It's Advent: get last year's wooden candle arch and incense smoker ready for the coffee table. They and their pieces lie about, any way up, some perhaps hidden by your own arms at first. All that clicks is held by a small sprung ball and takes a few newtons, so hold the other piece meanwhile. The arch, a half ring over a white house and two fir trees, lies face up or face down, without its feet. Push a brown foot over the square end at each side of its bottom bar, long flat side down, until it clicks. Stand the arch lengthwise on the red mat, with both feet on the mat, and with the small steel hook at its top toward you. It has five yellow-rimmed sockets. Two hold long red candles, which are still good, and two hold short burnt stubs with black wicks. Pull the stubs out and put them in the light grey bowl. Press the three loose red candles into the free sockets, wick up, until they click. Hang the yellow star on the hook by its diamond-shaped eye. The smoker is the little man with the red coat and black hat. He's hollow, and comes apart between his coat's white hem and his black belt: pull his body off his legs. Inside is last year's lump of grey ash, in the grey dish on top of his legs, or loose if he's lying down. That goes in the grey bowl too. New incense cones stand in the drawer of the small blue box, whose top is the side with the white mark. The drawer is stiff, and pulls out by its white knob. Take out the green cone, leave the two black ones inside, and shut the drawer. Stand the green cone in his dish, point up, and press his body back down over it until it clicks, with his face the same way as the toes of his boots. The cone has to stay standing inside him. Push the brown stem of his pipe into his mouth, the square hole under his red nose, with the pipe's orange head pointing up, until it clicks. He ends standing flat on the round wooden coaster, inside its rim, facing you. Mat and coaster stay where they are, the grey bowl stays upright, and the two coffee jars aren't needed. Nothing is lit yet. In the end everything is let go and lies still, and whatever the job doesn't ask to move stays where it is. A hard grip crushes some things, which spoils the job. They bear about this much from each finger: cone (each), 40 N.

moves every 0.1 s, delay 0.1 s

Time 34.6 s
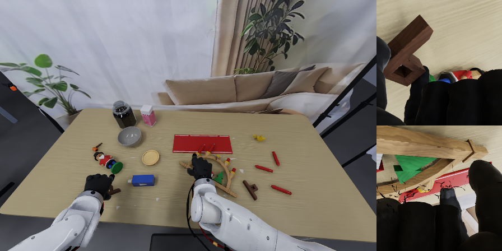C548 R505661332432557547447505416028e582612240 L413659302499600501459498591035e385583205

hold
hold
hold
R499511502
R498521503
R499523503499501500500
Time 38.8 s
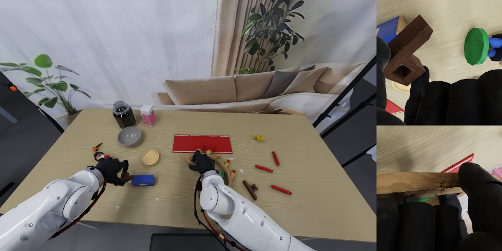C548 R505657333417541539450478416015e584612234 L431648313534593490479518596035e384584212

L524493518496507486490
L515494515499504491490
L513497515499504491490
L523500517496507486490
L527500523496507484490
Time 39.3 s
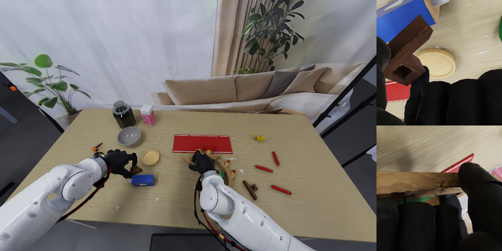C548 R505657333417541539450478416015e584612234 L441645320551584481494526596035e387590219

L527499524496507484490
L527500523496507484490
L527500523496507484490
L527502523496508483490
L527503523496508483490
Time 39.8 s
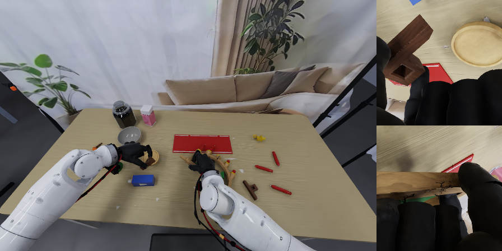C548 R505657333417541539450478416015e584612234 L456645331569563466517532593035e396600233

L527506523496507484490
L528507523496507484490
L528510522495507484490
L527512522495507484490
L516509515497504491490
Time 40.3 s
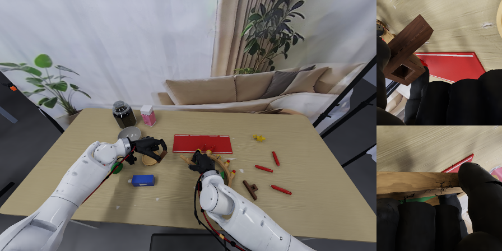C548 R505657333417541539450478416015e584612234 L471648341579538451540530587035e410605252

L513508513498503493490
L515508513498504491490
L517508513497504491490
L510505510497503494490
L508503505498501496490
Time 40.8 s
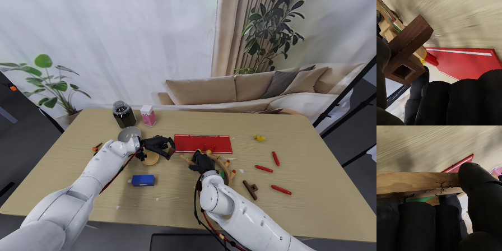C548 R505657333417541539450478416015e584612234 L479653347579522443551526582035e423603268

L509503501
L509503498500501498490
L508503498
L507503499499500499490
L507502499
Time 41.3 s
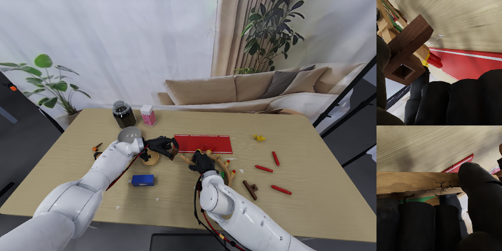C548 R505657333417541539450478416015e584612234 L483654347579519442553525581035e427601272

L507502499499501499490
L505502499e503496506
L502501500
hold
L498500501
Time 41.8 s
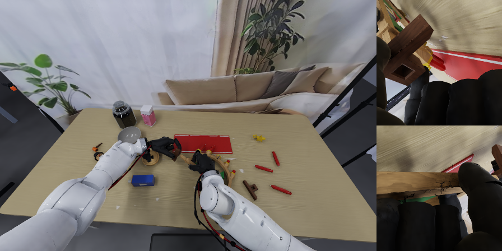C548 R505657333417541539450478416015e584612234 L486655346579517441554525580035e429600273

hold
hold
hold
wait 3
L503500498501499499490
L505500496
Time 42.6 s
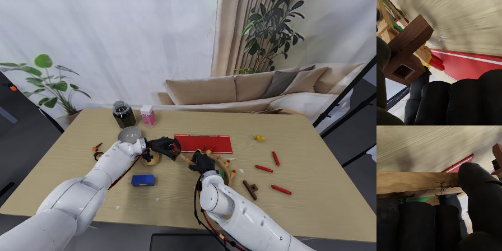C548 R505657333417541539450478416015e584612234 L485654347579518442554524581035e429601273

L505502493500498500490
L505502494
L505503494
L505502496
L505502496
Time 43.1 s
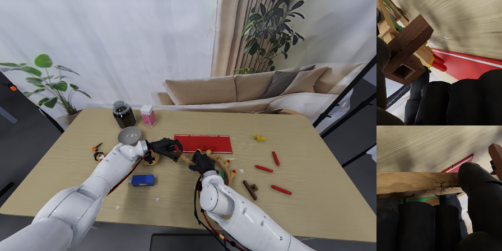C548 R505657333417541539450478416015e584612234 L488655345581518444552524582035e427604268

L507502494
L506503495
L506503495
L507502495
L507502495
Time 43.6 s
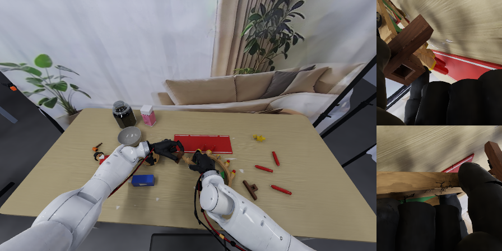C548 R505656333417541539450478416015e584612234 L490655343581518444552524582035e427605266

L507502495
L508502494e497500498
L507502494e496500499
L506503494
L507502495
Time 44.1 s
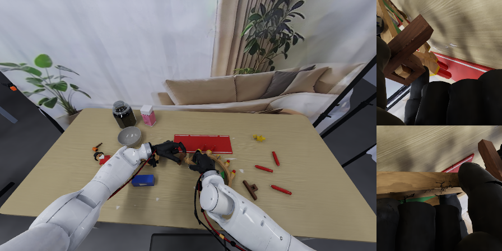C548 R505657333417541539450479416015e584612234 L493656341581518444552524582035e426606265

L506502495
L506502495
L507502494
L507502495
L507502495
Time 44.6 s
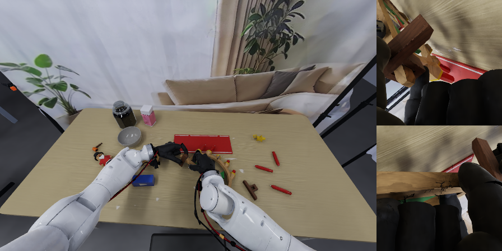C548 R505657333417541539450479416015e584612234 L495656340581518444552524582035e426607263

L508502494
L508502493
L500500500500500500490
R498498500 L500500500
R498498500
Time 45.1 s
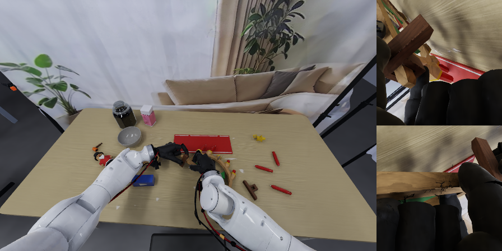C548 R506657333418541539450479416015e584612234 L495657340581518445551524583035e425607262

hold
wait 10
R498504500501500497491
R497510500502500494491
R496514499502500493491
R497516498501500493491 L503498499
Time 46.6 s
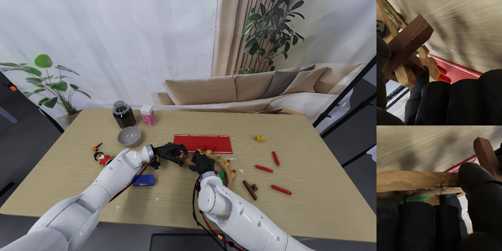C548 R505658334420544540449484416015e583613235 L494658340582518445550525583035e425607262

R498519497500500493491 L505496498
R498521496500500492491 L507494498
R500518496499500494516 L508492498502501498474
R502515495497500497516 L510491498502502497475
R503512495497500499511 L511489498502502497476
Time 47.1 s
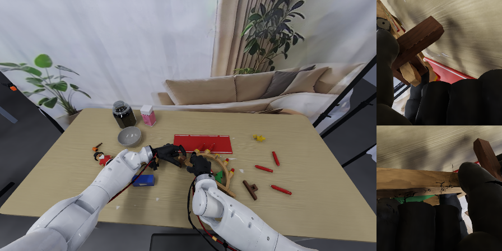C548 R503661334424549542448492415016e579614236 L493660340582520446548528583029e425607262

R503512496497501499500 L511489498502502497476
R503512496497501499500 L511489498502503496490
R503512495496500499500 L510489498502503496490
R504512495496500499500 L511489498502502497490
R504512496497500499500 L511489498502502497490
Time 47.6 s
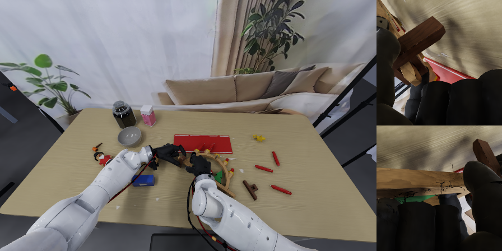C548 R502661334424549542448492415019e580614236 L492660340582519446548528583028e425607262

R504512496497500499500 L511489498503502496490
R514501491497500498500 L511489498503503496490
R523490487497501498500 L511489497502503497490
R520492490 L508492499
R522488494498502498500 L500497502501499499532
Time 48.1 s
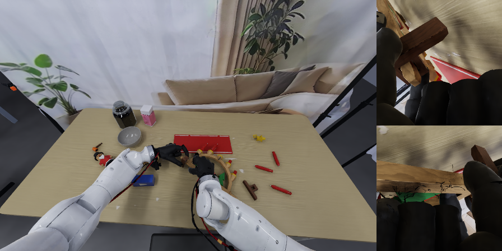C548 R506659331424550541448490415022e584612234 L496657339581518444551525582027e426607262

R530484494497503497500 L497501502500499500532
R534481496498504496500e520490488 L495502502499499501520
R531481495497504496500e517491488 L497502500
R533481495496505496500
R534479497497504495500
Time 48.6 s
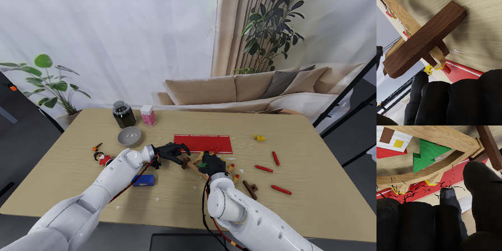C548 R518649327428555541444488418023e593607230 L496657339581518445551524583051e426607262

R524486498498503496500
R524486498498503496500 L492498505
R530483496497504496500e514489492 L484497511
R535479497497505495500e511491485 L480496515
R525487497498504497500 L487497510
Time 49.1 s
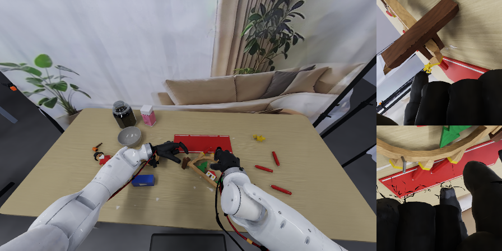C548 R532638325434562542439488422023e601602227 L491656342581518444551524582051e424606264

R526488497497504497500 L490492500503500502500
R532487495495505495500 L489487493505501504500e473499486
R536482495496507495500e493503476 L488485490505502505500e469498483
R523490497498505497500 L495492491503502504500
R524495495497505497500 L503491484505502505500
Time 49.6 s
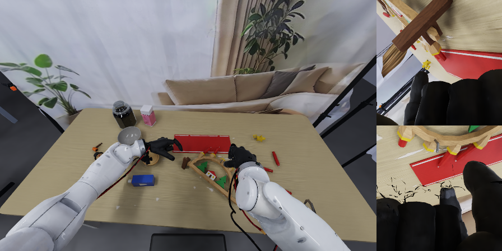C548 R543632323440568542434488426023e600602219 L486651342580525445550522584051e416604261

R533496492494507494500e494502487 L506487477507503508500
R537494492494508493500e493503488 L506484475508504508500
R535497491493509493509 L517489476508503507500
R537500490492509492509 L526496476508502508500
R535500490493509492500 L531498475507503507500
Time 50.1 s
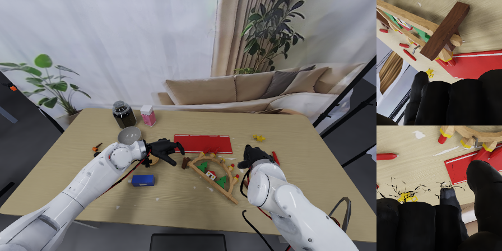C548 R558629319453578540425488435027e599602215 L490646332573544447550519584051e408605252

R533503491494509492522e497502497 L531499476506504506481
R530506490493508493521e496502497 L532499477507503507481
R530508490492508493509 L534499476507503507494
R520506494495506495500 L523498483504503503500
R513514496496505495505e483511494 L523501486503502502492
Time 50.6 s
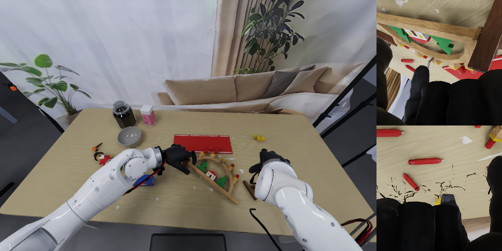C548 R572631314469588535416492447049e597603214 L506645321563559450552515584035e410607248

R512525493495506494500e472518490 L528506487504501505491
R511532489493508495500 L537505481504503504500
R508535489493508495500 L536506483504503504500
R504538491494507495500e466516493 L535507485504502504500
R502540491493506494500e458518491 L535507486503502503500
